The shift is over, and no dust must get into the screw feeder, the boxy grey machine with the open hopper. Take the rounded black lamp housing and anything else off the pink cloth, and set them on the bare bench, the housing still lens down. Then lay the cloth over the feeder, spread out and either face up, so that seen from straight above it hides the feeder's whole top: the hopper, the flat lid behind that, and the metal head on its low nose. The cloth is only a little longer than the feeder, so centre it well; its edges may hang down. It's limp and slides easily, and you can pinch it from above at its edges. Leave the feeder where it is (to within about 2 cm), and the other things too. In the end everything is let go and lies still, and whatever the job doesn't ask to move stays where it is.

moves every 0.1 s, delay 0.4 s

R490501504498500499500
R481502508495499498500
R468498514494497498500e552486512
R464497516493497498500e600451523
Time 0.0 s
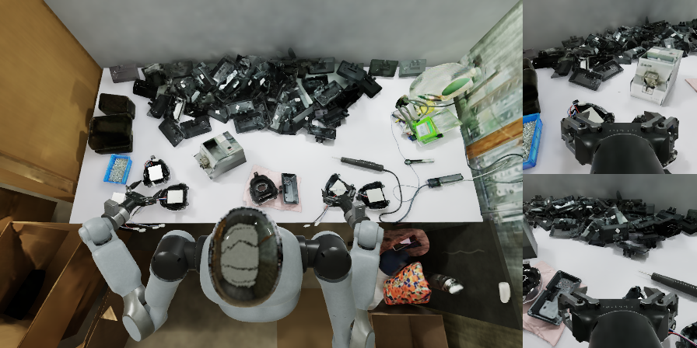C573 R582788328478560577596500527102e578745184 L384783329533557575591501460102e407755198

R463501509492495497500
R463505505491495496500e593449556
R461505506491496497500e580460573
R459504507491495497500
R460502508492495496500
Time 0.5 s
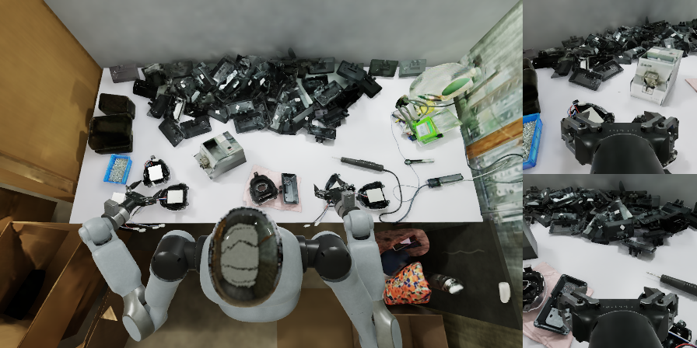C573 R573788334481567572597500525102e599737193 L384783329533557575591501460102e407755198

R460501508492495496500e529499586
R461501507492495497500e517506583
R462503505492496496493
R462504505492497496493e497518582
R460506506491497495495e487523583
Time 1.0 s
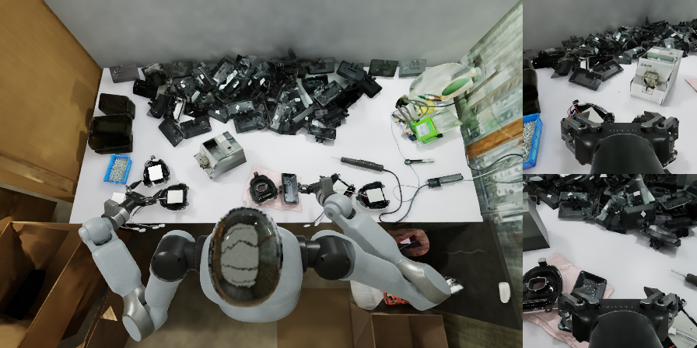C573 R555792337482579558596500529102e630725229 L384783329533557575591501460102e407755198

R459507503491497495494e478528578
R459506503492496496495
R462507501492497498500
R464509498492498498493
R466510494492498497494e476489561
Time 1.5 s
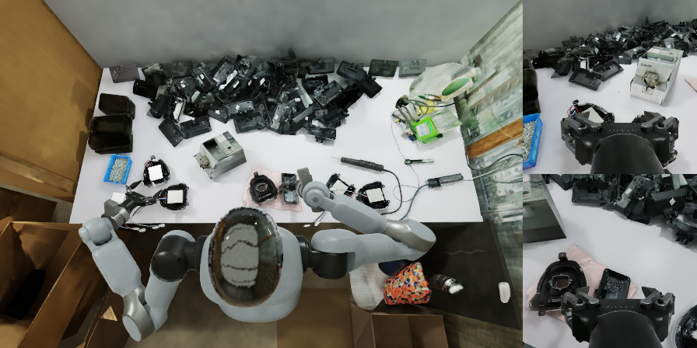C573 R537795336485589544594499533096e630732265 L384783329533557575591501460102e407755198

R469509495493498497495e480474562
R483505500497499497500
R486505499497499498493
R486506496496499498494e486488526
R486505498497500498495e486486526
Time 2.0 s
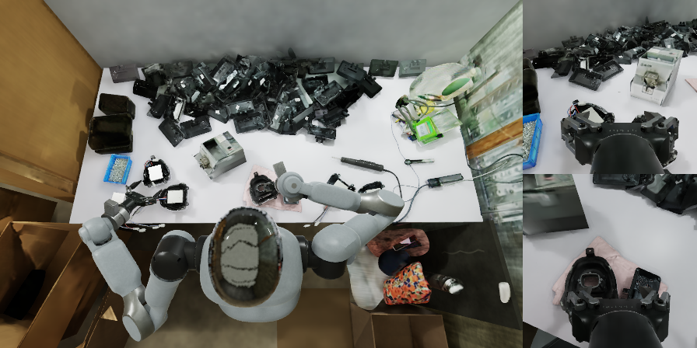C573 R518799333488595529593500537087e615740293 L384783329533557575591501460102e407755198

R489505499497500499500
R491504499
R493503499498500499500e492485517
R494503498e492479520
R496502502499500498500
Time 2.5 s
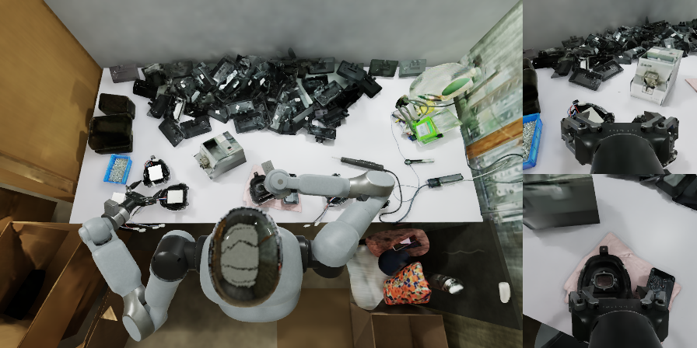C573 R510801331491597523592499538080e608733309 L384783329533557575591501460102e407755198

R496503500
R495503501499500499500e493484514
R496502500e494477515
R499501503
R500501502
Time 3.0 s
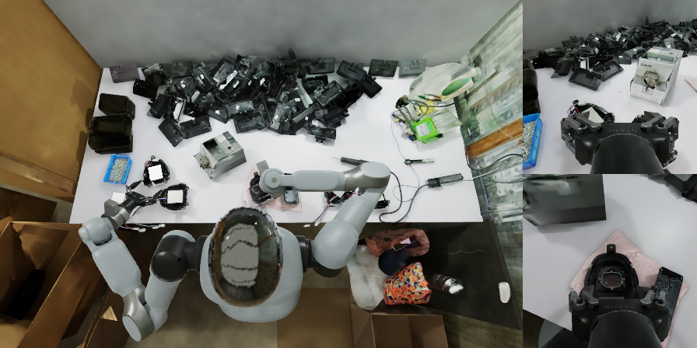C573 R506802329492598520592500539080e603728315 L384783329533557575591501460102e407755198

hold
hold
hold
hold
hold
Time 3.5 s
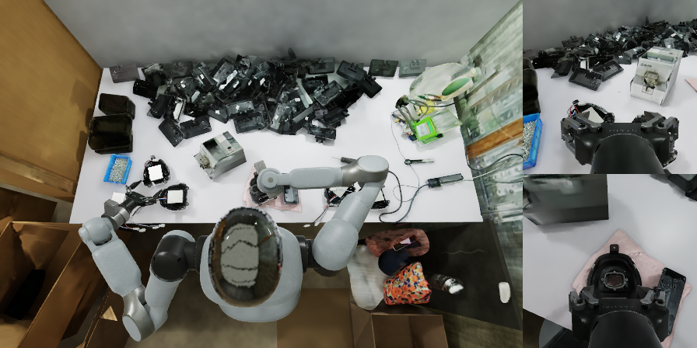C573 R505803329493598519592499539080e601723319 L384783329533557575591501460102e407755198

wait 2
R499510502
R499520503499499500500
R499528503e496496504
R499529504499499500500e495494506
R501523506
R502518504
R500510500500500500460
